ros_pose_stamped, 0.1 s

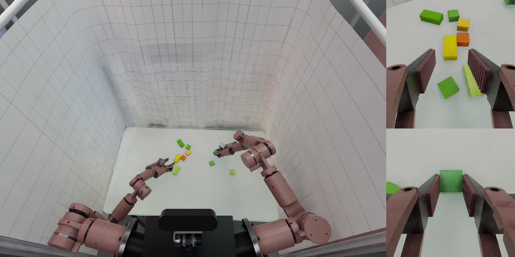R 553 -165 30, 31 43 -85, 82 -57 0, 27. L 461 134 77, 62 -44 -65, -57 -82 0, 42. Camera -132 -23 1340, 55 1 -83, 0 -100 -1
right_pose: {position: {x: 0.5525, y: -0.1653, z: 0.0297}, orientation: {x: -0.852, y: -0.444, z: -0.245, w: 0.126}}
right_gripper: {position: 0.0268}
left_pose: {position: {x: 0.4610, y: 0.1338, z: 0.0770}, orientation: {x: 0.866, y: -0.272, z: 0.400, w: 0.126}}
left_gripper: {position: 0.0417}

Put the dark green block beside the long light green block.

right_pose: {position: {x: 0.5460, y: -0.1476, z: 0.0632}, orientation: {x: -0.845, y: -0.442, z: -0.270, w: 0.136}}
right_gripper: {position: 0.0158}
left_pose: {position: {x: 0.4611, y: 0.1336, z: 0.0772}, orientation: {x: 0.866, y: -0.272, z: 0.400, w: 0.126}}
left_gripper: {position: 0.0431}
